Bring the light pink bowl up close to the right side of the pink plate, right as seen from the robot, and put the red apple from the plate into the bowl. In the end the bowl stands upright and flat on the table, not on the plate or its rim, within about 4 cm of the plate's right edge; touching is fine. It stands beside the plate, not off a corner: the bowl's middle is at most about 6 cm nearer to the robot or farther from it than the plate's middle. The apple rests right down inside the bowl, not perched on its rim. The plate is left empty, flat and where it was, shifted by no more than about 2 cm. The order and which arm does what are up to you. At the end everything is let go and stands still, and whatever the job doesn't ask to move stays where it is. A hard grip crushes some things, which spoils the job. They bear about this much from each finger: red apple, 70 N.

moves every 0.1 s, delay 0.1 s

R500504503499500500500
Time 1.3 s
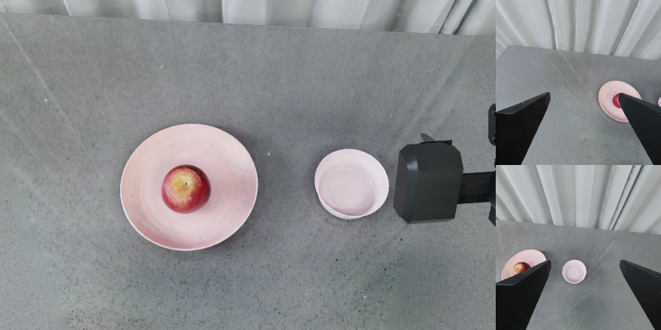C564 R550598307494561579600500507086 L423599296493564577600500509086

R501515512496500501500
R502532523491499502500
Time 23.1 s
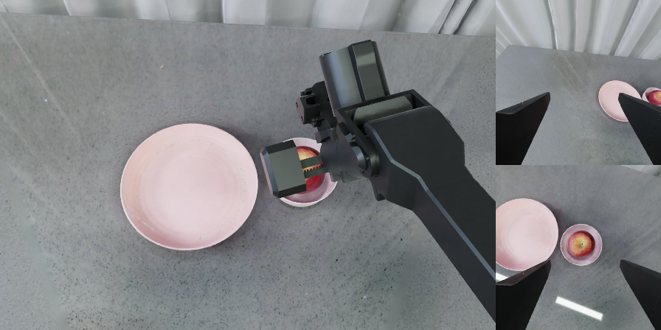C564 R524646326488591541596499529086 L423599296493564577600500509086

hold
hold
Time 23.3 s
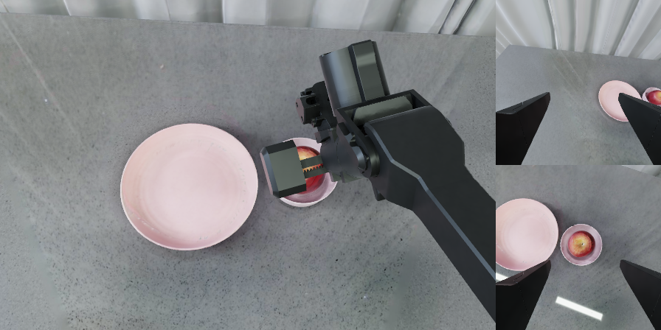C564 R524646326488591541596499529086 L423599296493564577600500509086

hold
hold
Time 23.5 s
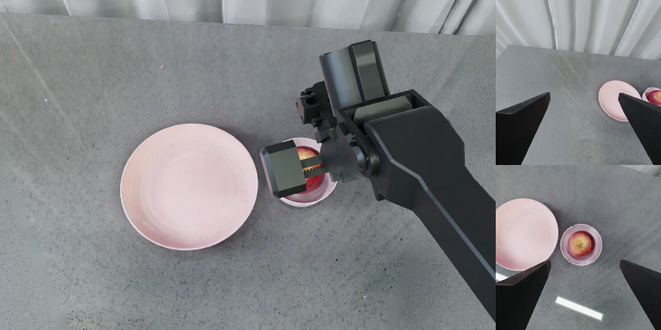C564 R524646326488591541596499529086 L423599296493564577600500509086

done
